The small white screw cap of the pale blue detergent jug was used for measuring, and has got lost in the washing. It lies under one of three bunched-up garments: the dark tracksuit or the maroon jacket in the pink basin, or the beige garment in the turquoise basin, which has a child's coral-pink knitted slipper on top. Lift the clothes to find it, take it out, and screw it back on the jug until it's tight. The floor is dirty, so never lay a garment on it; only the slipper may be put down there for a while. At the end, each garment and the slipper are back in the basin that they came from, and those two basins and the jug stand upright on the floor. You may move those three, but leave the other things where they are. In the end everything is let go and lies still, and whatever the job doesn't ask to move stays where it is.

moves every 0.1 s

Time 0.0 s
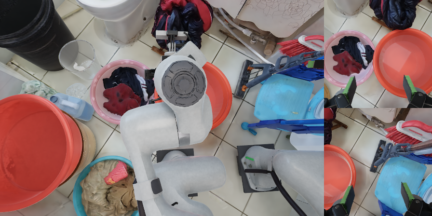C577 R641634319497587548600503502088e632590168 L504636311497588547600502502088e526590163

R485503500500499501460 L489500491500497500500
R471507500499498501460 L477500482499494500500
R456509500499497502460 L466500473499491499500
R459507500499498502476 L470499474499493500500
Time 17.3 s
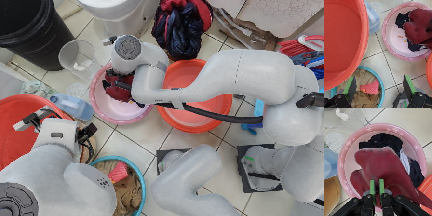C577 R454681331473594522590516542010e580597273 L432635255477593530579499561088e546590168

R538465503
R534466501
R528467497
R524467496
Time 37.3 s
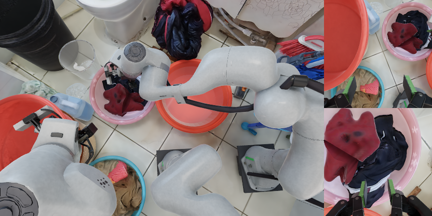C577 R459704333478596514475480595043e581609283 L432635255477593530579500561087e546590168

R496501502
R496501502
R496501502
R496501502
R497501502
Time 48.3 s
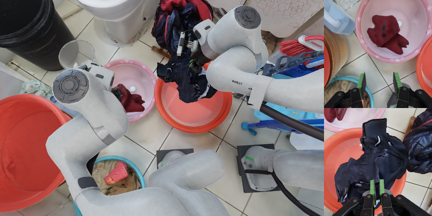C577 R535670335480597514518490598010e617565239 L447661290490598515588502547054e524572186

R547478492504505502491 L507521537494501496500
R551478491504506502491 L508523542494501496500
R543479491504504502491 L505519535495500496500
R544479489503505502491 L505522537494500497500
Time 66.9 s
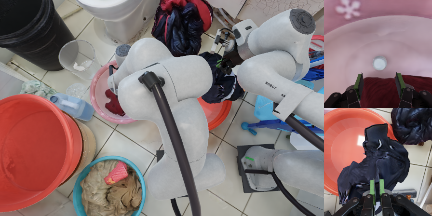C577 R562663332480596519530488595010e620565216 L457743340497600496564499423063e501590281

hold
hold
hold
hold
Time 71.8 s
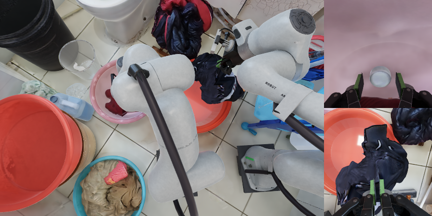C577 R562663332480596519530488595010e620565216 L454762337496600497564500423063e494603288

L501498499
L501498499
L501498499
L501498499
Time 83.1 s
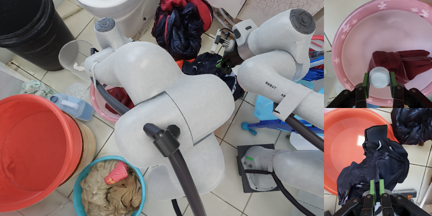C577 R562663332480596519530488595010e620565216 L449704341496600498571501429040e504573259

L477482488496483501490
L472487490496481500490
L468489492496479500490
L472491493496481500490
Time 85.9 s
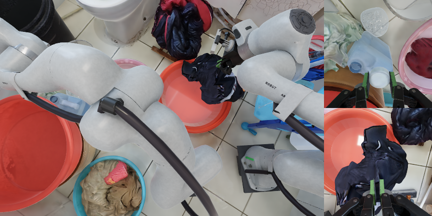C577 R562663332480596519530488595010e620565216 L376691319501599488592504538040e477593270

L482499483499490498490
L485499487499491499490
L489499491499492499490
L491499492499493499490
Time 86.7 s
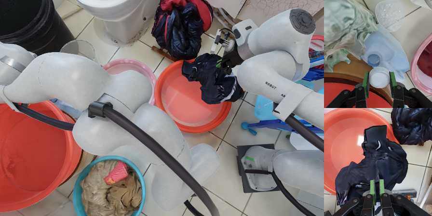C577 R562663332480596519530488595010e620565216 L367692308501599487588505546040e472597268

L497497499500495498490
L497497499500495499490
L498497499500495499490
L500497501500496499490
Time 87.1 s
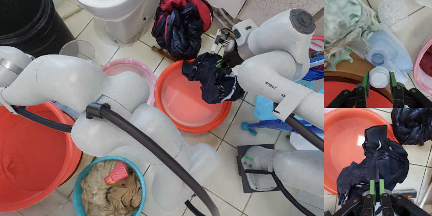C577 R562663332480596519530488595010e620565216 L365693306501599487587505548040e470598268

L502496503500496498490
L503496505500496498490
L503496506500497499490
L503496506500497499490
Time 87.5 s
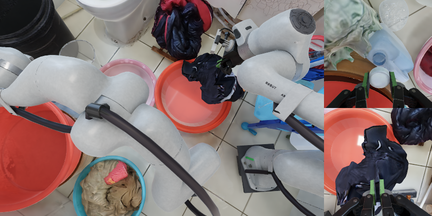C577 R562663332480596519530488595010e620565216 L364693306502599488587505549040e470598268

L504496506500497499490
L503496505499497499490
L503497503
L502499502
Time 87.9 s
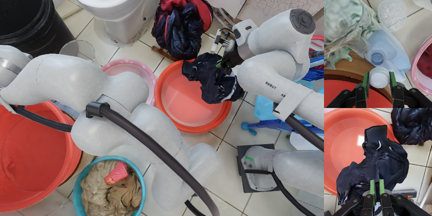C577 R562663332480596519530488595010e620565216 L365692307503599487586504551040e470599268

hold
hold
hold
hold
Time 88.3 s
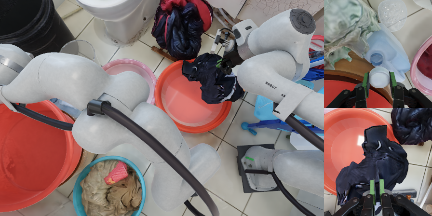C577 R562663332480596519530488595010e620565216 L365692307503599487586504551040e470599269

hold
hold
hold
hold
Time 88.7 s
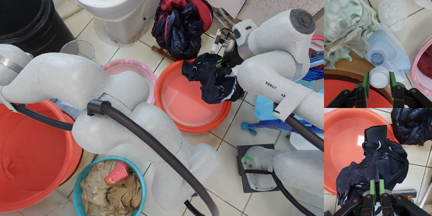C577 R562663332480596519530488595010e620565216 L365692307503599486586505551040e470599269

hold
hold
hold
hold
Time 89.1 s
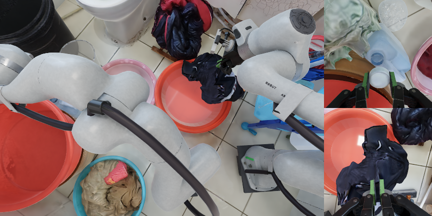C577 R562663332480596519530488595010e620565216 L365692307503599486586505551040e470599269

hold
hold
hold
hold
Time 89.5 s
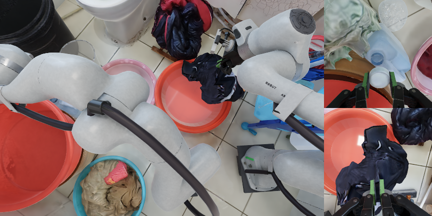C577 R562663332480596519530488595010e620565216 L365692307503599486586505551040e470599269

hold
hold
hold
hold
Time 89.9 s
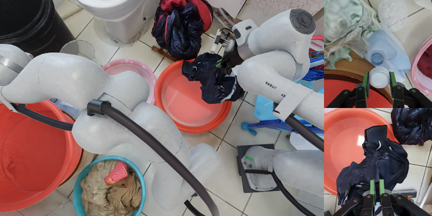C577 R562663332480596519530488595010e620565216 L365692307503599486586505551040e470599269

hold
hold
hold
hold
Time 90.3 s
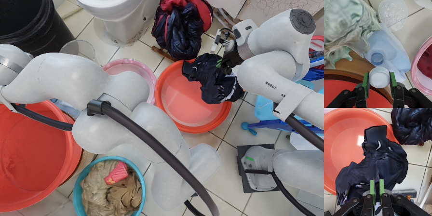C577 R562663332480596519530488595010e620565216 L365692307503599486586504551040e470599269

hold
hold
hold
hold
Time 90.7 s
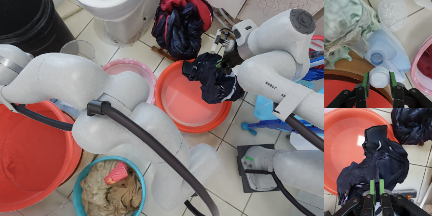C577 R562663332480596519530488595010e620565216 L365692307503599487586504551040e470599269

hold
hold
hold
hold
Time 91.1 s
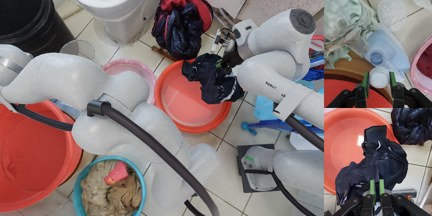C577 R562663332480596519530488595010e620565216 L365692307503599487586504551040e470599269

hold
hold
hold
hold
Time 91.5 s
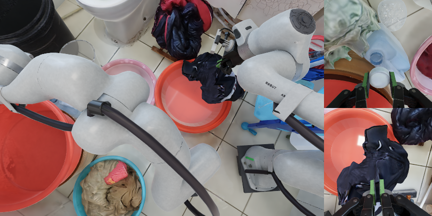C577 R562663332480596519530488595010e620565216 L365692307503599487586504551040e470599269

hold
hold
hold
hold
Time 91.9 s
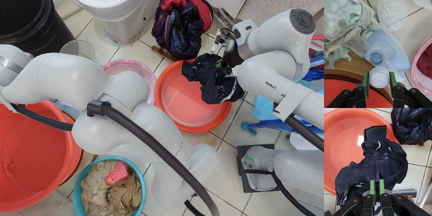C577 R562663332480596519530488595010e620565216 L365692307503599487586504551040e470599269

hold
hold
hold
hold
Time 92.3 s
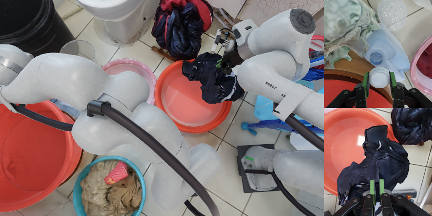C577 R562663332480596519530488595010e620565216 L365692307503599487586504551040e470599269

hold
hold
hold
hold
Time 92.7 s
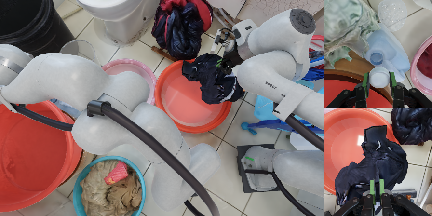C577 R562663332480596519530488595010e620565216 L365692307503599487586504551040e470599269

hold
hold
hold
hold
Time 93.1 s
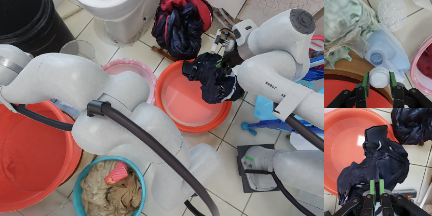C577 R562663332480596519530488595010e620565216 L365692307503599487586504551040e470599269

hold
hold
hold
hold
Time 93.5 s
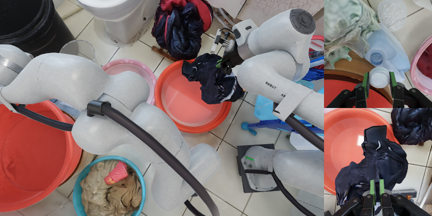C577 R562663332480596519530488595010e620565216 L365692307503599487586504551040e470599269

hold
hold
hold
hold
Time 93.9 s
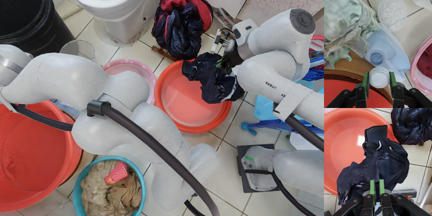C577 R562663332480596519530488595010e620565216 L365692307503599487586504551040e470599269

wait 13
L498511499
L496522497
L496522497
L495526497
L495525498
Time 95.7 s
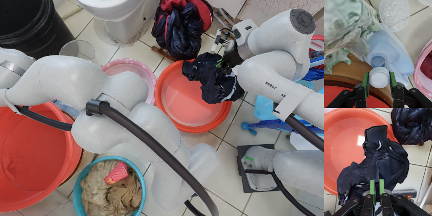C577 R562663332480596519530488595010e620565216 L364698306503599486586505551040e469601269

L495522499
L497519500
L498516501
L499511502
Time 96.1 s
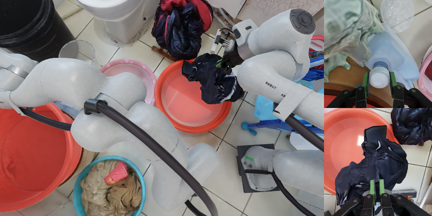C577 R562663332480596519530488595010e620565216 L363703305503599486586505551040e468603270

L499509503
L500509503
L500509502
L500511501
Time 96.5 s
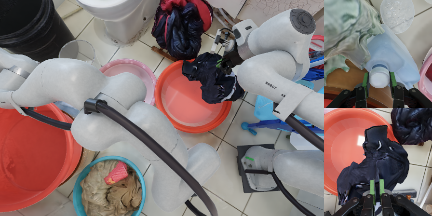C577 R562663332480596519530488595010e620565216 L363705305502599486586505550040e468604270

L500513500
L500512500
L500509500
L500506500
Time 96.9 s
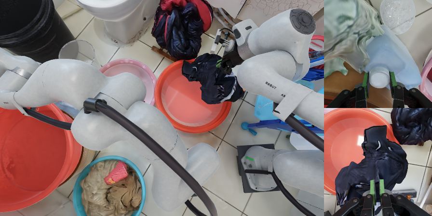C577 R562663332480596519530488595010e620565216 L363707305502599486586506550040e467604271

L499504500
L500504500
L500504500
L500504500
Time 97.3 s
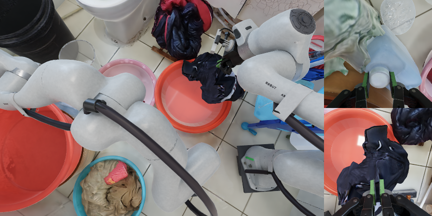C577 R562663332480596519530488595010e620565216 L363708305502599487586505551040e467604270

L501504501
L501504501
L501504501
L501504501
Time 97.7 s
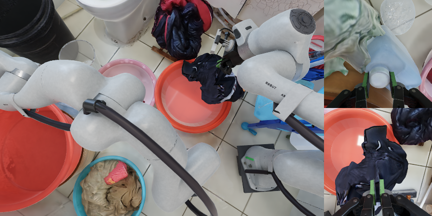C577 R562663332480596519530488595010e620565216 L363708305503599487586504551040e467604270

L501504501
L501504501
L501504501
L501504501
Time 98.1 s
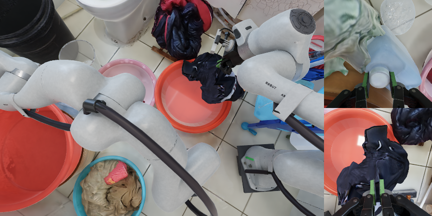C577 R562663332480596519530488595010e620565216 L363708305503599487586504551040e467604270

L501504501
L501503501
L501503501
L501504501
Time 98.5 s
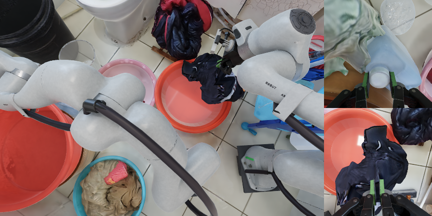C577 R562663332480596519530488595010e620565216 L363708305503599487586504551040e467604270

L501504501
L501504501
L501503501
L501504501
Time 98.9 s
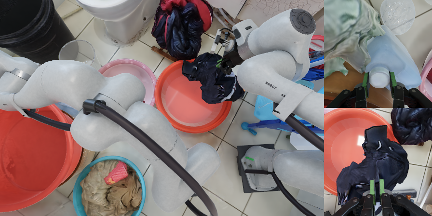C577 R562663332480596519530488595010e620565216 L363708305503599487586504551040e467604270

L501504501
L501503501
L501503501
L501504501
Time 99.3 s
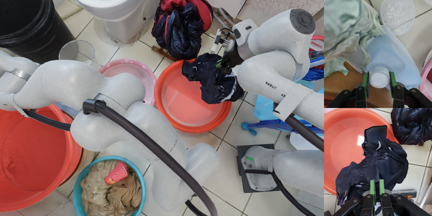C577 R562663332480596519530488595010e620565216 L363708305503599487586504551040e467604270

L501504501
L501503501
L501503501
L501503501
L501503501
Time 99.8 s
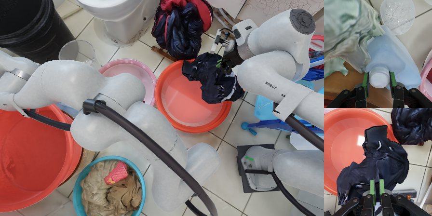C577 R562663332480596519530488595010e620565216 L363708305503599487586504551040e467604270

L501503501
L501503501
L501503501
L501503501
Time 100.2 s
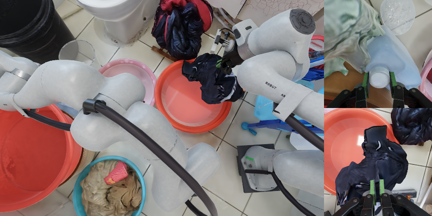C577 R562663332480596519530488595010e620565216 L363708305503599487586504551040e467604270

L501503501
L501503501
L501503501
L501503501
L501503501
L501503501
L501503501
L501503501
L501503501
L501503501
L501503501
L501503501
L501503501
L501503501
L501503501
L501503501
L501503501
L501503501
L501503501
L501503501
L501503501
L501503501
L501503501
L501503501
L501503501
L501503501
L501503501
L501503501
L501503501
L501503501
L501503501
L501502501
L501501501
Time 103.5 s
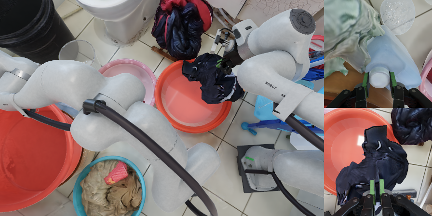C577 R562663332480596519530488595010e620565216 L363708305503599487586504551040e467604270

L501501501500500499522
L501501501500500499522
L501501501500500499522
L501500501500500499517
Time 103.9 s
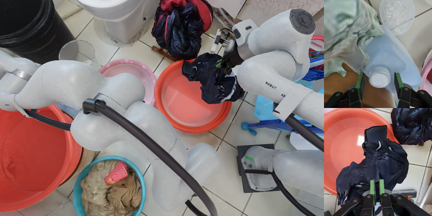C577 R562663332480596519530488595010e620565216 L364709305504599487586504551060e467605270

L499496501
L498493502
L498493501
L498493501
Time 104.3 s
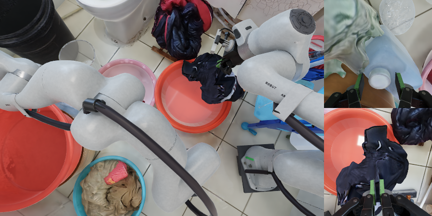C577 R562663332480596519530488595010e620565216 L363709305503599487586504551062e466605270

L499493501
L500495501
L501496500
L502498500
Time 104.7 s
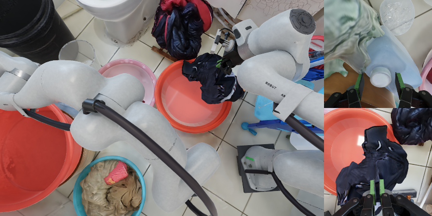C577 R562663332480596519530488595010e620565216 L363708305503599487586503551062e466605270

L502499499498495498500
L502498499496491495500
L501498499495486494500
L497500501494483494500
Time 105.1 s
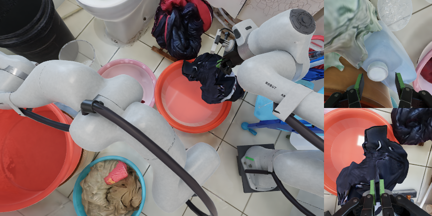C577 R562663332480596519530488595010e620565216 L365706304511598485582500557062e464607270

L494504502493482494500
L493506502492482494500
L492508503494487497500
L491508504496491500500
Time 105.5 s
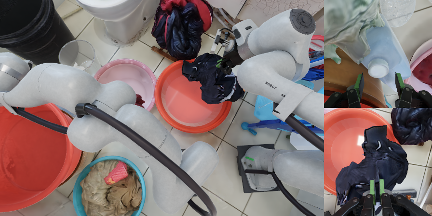C577 R562663332480596519530488595010e620565216 L365706304520596482574497567062e459616269

L492508504497495501500
L496505504498496502500
L497502504498496502500
L498502503499496502500
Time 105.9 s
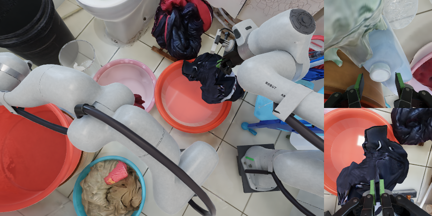C577 R562663332480596519530488595010e620565216 L364706304520596481572498569062e458619269

L498502502499497501500
L499503501
L499503501
L499502500
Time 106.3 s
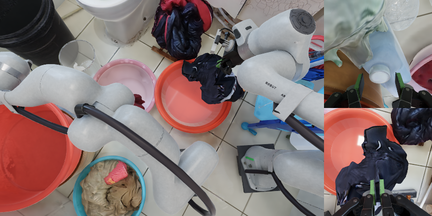C577 R562663332480596519530488595010e620565216 L364707305520596481571500571062e457620269

hold
hold
L500498499
hold
